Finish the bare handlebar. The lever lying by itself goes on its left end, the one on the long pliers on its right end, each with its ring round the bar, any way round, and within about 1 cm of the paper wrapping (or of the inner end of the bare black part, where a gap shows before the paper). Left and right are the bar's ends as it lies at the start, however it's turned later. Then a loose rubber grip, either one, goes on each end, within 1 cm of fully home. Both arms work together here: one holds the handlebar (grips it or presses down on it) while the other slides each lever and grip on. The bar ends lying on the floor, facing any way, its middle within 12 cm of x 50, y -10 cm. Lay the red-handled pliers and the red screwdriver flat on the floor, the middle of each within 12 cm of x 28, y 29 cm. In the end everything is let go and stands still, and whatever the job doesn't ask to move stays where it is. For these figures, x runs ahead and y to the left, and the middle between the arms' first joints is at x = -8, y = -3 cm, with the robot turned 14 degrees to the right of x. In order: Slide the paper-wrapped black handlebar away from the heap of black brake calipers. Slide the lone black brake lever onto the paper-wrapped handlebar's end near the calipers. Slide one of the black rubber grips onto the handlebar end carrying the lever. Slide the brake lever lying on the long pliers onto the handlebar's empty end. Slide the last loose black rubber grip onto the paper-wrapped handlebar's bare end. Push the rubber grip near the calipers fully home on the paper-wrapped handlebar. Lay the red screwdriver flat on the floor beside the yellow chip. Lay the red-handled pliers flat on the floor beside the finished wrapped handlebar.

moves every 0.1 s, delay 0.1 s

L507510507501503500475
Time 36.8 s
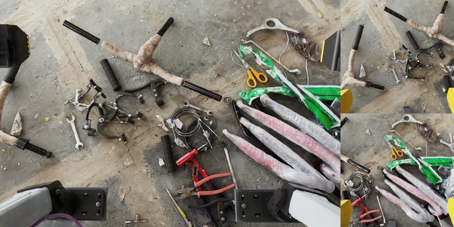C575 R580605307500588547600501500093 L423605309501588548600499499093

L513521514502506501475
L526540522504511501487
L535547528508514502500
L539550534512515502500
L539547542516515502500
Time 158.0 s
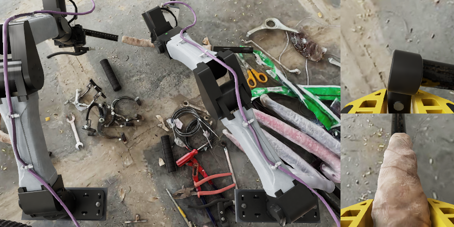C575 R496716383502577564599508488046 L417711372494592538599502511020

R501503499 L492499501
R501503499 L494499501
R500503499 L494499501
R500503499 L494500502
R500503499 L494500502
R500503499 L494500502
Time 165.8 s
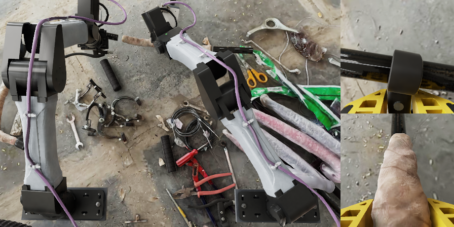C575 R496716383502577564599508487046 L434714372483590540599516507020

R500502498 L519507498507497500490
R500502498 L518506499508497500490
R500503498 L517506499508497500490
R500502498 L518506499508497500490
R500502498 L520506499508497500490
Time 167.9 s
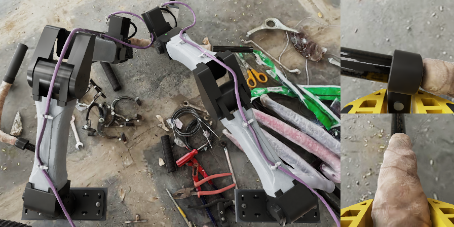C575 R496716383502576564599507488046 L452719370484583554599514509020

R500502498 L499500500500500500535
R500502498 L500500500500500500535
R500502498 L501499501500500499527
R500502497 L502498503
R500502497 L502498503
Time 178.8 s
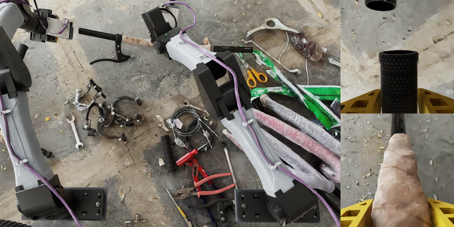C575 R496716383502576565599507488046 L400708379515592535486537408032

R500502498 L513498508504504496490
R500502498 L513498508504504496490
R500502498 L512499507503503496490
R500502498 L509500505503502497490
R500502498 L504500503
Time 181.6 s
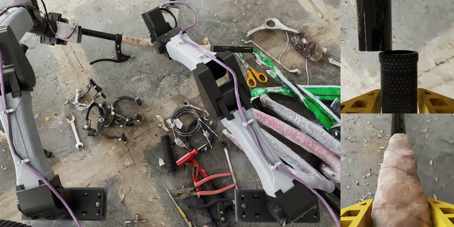C575 R496716383502576565599507488046 L408712379522591536484540410032

R500502498 L499486506
R500502498 L498487505
R500502498 L498492503
R500502498 L499497501
R500502498
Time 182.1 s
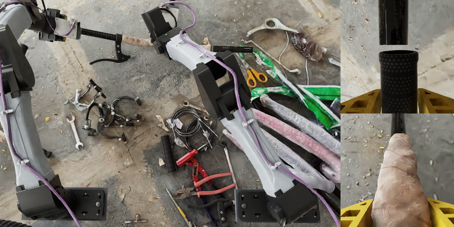C575 R496716383502576565599507488046 L407709381520590538484542410032

R500502498
R500502498
R500502498 L500499501
R501502498 L501496503
R500502498 L501497503
R500502498
R500502498 L502506495
R500502498 L501509493
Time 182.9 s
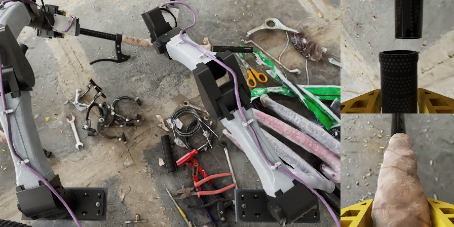C575 R496716383502576565599507488046 L407706383519589540484543411032

R501502498 L501509493
R500502498 L501509493
R500502498 L501509493
R500502498 L502509492
R500502498 L502509492
R500502498 L502509492
R500502498 L501508493
R500502498 L501506495
R501502498 L500504497
R500502498 L500503498
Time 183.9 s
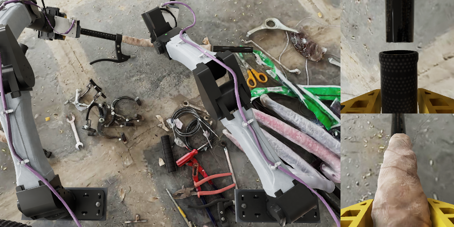C575 R496716383502576565599507488046 L407708381520590539484542411032

R500502498 L500502499
R500502498 L500502499
R500502498 L500502499
R500502497 L500502499
R500502498
R500502498
R501502498
R500502498 L502500501
R500502498 L504499502
R501502498 L503499503
R500502498 L502499503
R500502497 L502500502
R500502498 L502501500
R500502498 L502501500
R500502498 L502501500
R500502498 L501499502
R500502498 L501498503
R500502498 L501498503
R500502498 L501498503
R500502498 L501498503
R500502498 L501498503
R500502498 L501498502
R500502498 L500498502
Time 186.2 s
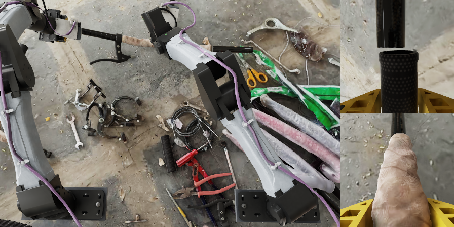C575 R496716383502576565599507488046 L408709380520591537484540410032

R501502498 L499498502
R500502498 L499498502
R500502498 L499498502
R500502498 L499499502
R500502498 L499499502
R501502498 L499498502
R500502498 L499499502
R500502498 L499499502
R500502498 L499499502
R500502498 L499499501
R500502498
R501502498
R500502498
R500502498
R500502498 L500498502
R501502498 L501496504
R501502498 L501496504
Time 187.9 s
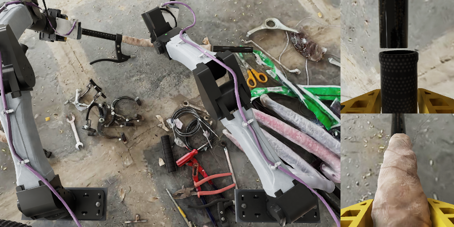C575 R496716383502576565599507488046 L408708381520590539484542410032

R500502498 L501499501
R500502498 L502505495
R500502498 L502507493
R501502498 L502507493
R500502498 L502508492
R500502498 L502508493
R500502498 L502508493
R500502498 L502507493
R500502498 L502508493
R500502498 L502507493
R500502498 L502507493
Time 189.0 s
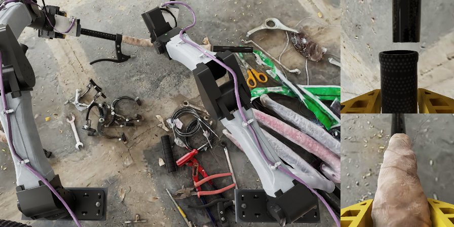C575 R496716383502576565599507488046 L408707382520590540484543411032

R500502498 L501505495
R500502498 L501503497
R500502498
R500502498
R500502498 L505500500500502500490
R500502498 L510500501
R500502498 L514500501500503500490
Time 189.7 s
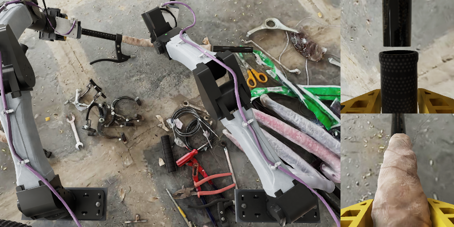C575 R496716383502576565599507488046 L408708381520590538484542410032

R500502498 L516500502500504500490
R501502498 L511499502
R500502498 L505499502
R500502498 L501499501
R500502497
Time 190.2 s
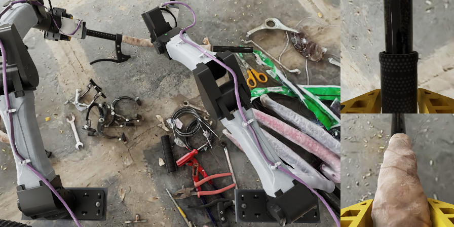C575 R496716383502576565599507488046 L412709381521590537482541411032

R500502498
R500502498
R500502498 L501498501
R500502498
R500502498
R500502498
R500502498
R500502498
R500502498
R500502498
R500502498
R500502498
R500502498
R500502498
R501502498 L503500499501498501508
R500502498 L505501497501496504500
R500502498 L511501497501496504500
R501502498 L517502499501497505500
R500502497 L522504499500497503500
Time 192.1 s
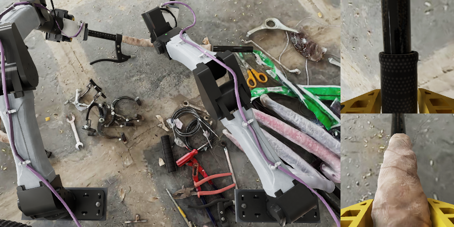C575 R496716383502576565599507488046 L414709380519590539481542411032

R501502497 L523504498500497502500
R501502497 L523504498500496501500
R501502497 L525505498500496501500
R501502497 L527505498500497500500
R501502497 L529506497
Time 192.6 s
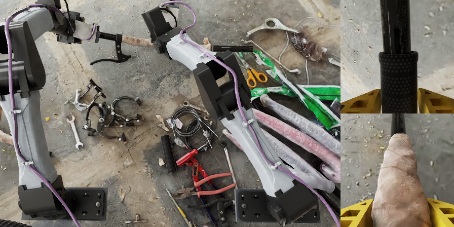C575 R496716384502576565599508488046 L423711380517591539480542411032

R501502497 L530506497
R501502497 L530506496
R501502497 L531507496
R501502497 L531506496
R501502497 L526505496
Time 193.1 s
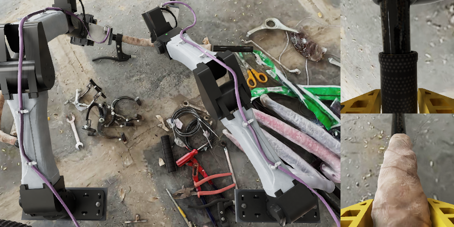C575 R496716384502576565599508488046 L433713379517591539480542411032

R501502497 L521504496
R501502497 L513503497
R501502497 L507501498
R501502497 L503501498
R501502497 L503501498
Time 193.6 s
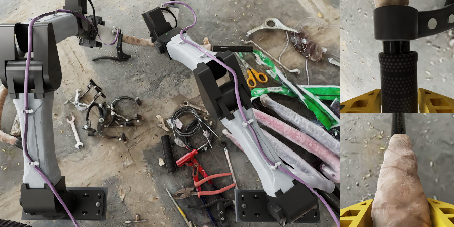C575 R496716384502576565599508488046 L438714378517591539480542411032

R502502497 L503501498
R501502497 L503501498
R501502497 L503501498
R501501498 L503501498
L503500498
L503500498
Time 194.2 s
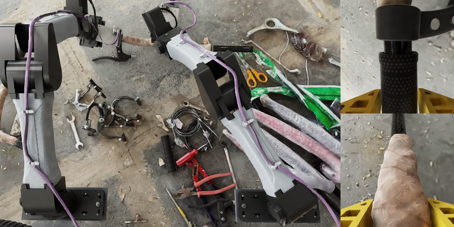C575 R496716384502576565599508488046 L438714379515590540482542411032

L503500498
L502501497
L502501497
L502501498
L502500499
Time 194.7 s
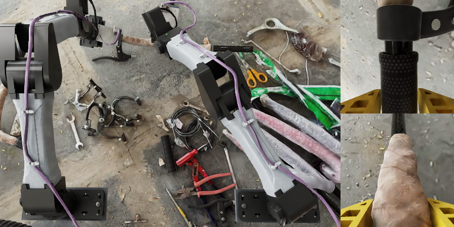C575 R496716384502576565599508488046 L438714379515590540482542411032

L502500499
R500501498 L502500499
R500501498 L502500499
R500501498 L502500499
L502500499
L502500499
L502500499
L502500499
L502500499
L502501499
R501501499499500500514 L502500499499500500522
R501501499499500500509 L502500499499500500522
R501501498499500500507 L498499502500500501513
R501494504 L486498507503497502500
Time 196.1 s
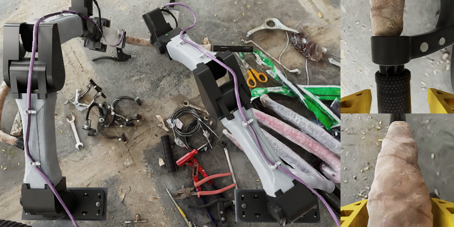C575 R496718381501579561599508488055 L445715376519591536479539410053

R500492506504501499500 L481497509504496502500
R500492506504501499500 L481497509503496502500
R501492506504501499500 L486497508503497502500
R501481497504501499500 L494497507503499502500
R501471488504501499500 L499498507503500502500
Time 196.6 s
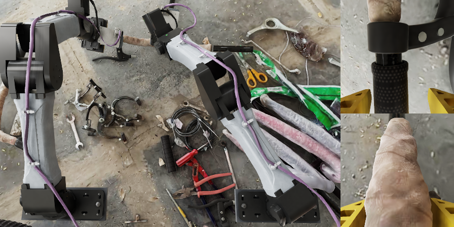C575 R496718381501579561599508488054 L440715376517592536482539410053

R501450472503501499500 L501498506503500502500
R497429461503500499500 L501498506
R498419450502499498500 L501499504
R499414450503500500500 L500499502
R501423449500500503500 L497489495
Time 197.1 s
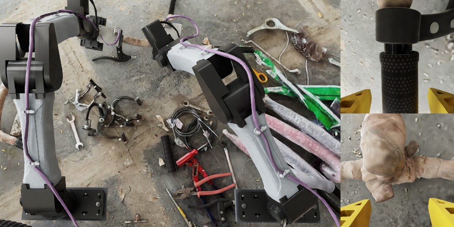C575 R499709358503585552599503489054 L439714378515591539482541411053

R503435446497501504500 L495479489
R507452439491500504500 L495460480498499501500
R509465432487499503500 L498446473497499502500
R510472427484498502500 L523461474493496505500
R509474425484498501500 L549485474487494507500
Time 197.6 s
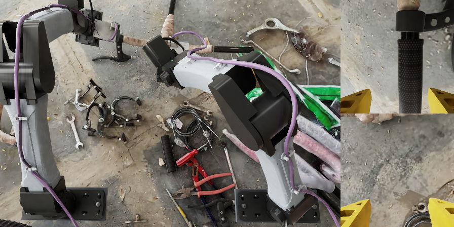C575 R504699332502593537599502489054 L438700376514589543483544412053

R509473425484498501500 L571511472483492510500
R510475424483497500500 L581524468480491511500
R511477423483496498500 L568537470481488513500
R512479422483495496500 L549550470481485515500
R508480421482492493500 L515558472482486514500
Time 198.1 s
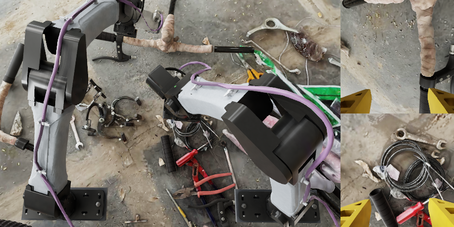C575 R509697299505599509600496492054 L473690376505591540481541411053

R504481421481490491500 L489559475484489511500
R510483422483488490500 L476548477486492509500
R521485421485487488500 L477536482489494507500
R532493426488488488500 L483527485491496505500
R533499435492489490500 L488525485492497504500
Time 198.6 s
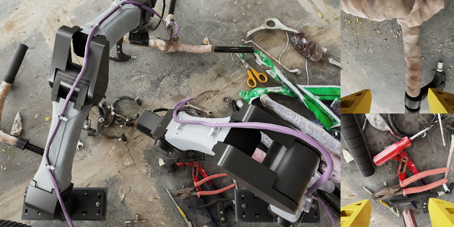C575 R513697266520597486598481510054 L476700374495594534487533406053

R530511449496493495500 L489526484491498504500
R525520460499495500500 L489527483491498504500
R517529470502498504500 L489524485492499504500
R511536475503499506500 L491518488494499503500
R507535478503500507500 L494509493496499502500
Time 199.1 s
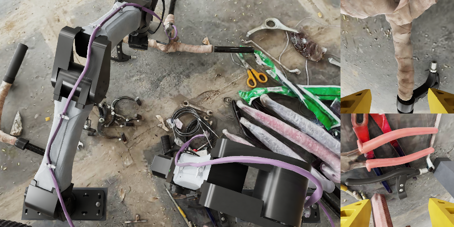C575 R529705245534592480593470521054 L474704371492595529487528405053

R505529480503500507500 L497503496
R500519484504501508500 L500502498
R498514485503500508500
R500510486503500507500
R502509486502500506500
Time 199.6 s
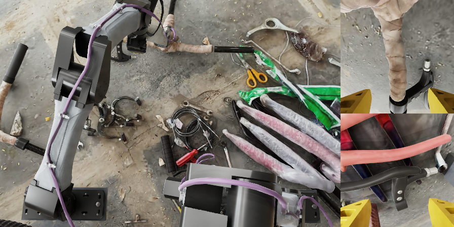C575 R536715235532593481594472521054 L473706370490596526488525404053

R505508486502500505500 L502498501
R506508486502500504500 L502498502
R502506489501500504500 L502498501
R498504493501501504500 L501498501
R494502497501501504500
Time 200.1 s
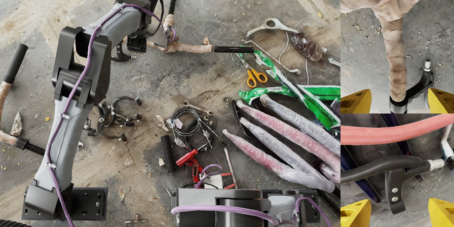C575 R540718229531593482594473521054 L473706370491596526488525404053

R495500499501500504500
R497499500501498503500
R498498501501498502500
R499498501501498502500
R499498501501498502500
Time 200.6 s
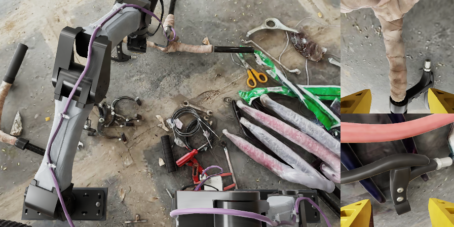C575 R539719228529594481595475519054 L473706370491596526488525404053

R498498501501498502500
R497498502
R495498502
R495498502
R496498501
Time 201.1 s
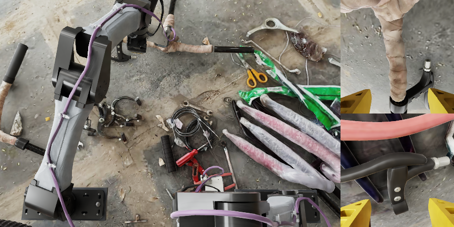C575 R539719228528594481595475519054 L473706370491596526488525404053

R498499501
hold
hold
hold
hold
R500500501501499500478 L499503501
